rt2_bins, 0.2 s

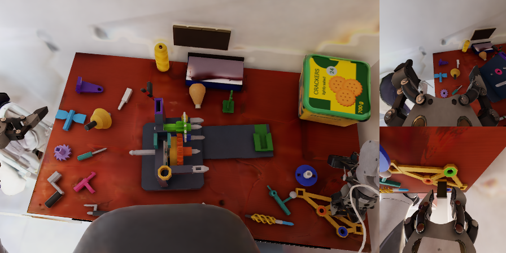R 234 -438 42, -34 4 -94, -13 -99 1, 42. L 452 348 294, 93 -24 -27, -26 -97 -3, 121. Camera 167 -24 852, 37 0 -93, 0 -100 0

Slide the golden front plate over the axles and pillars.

0 127 128 125 129 127 128 179 128 128 128 128 128 128 0
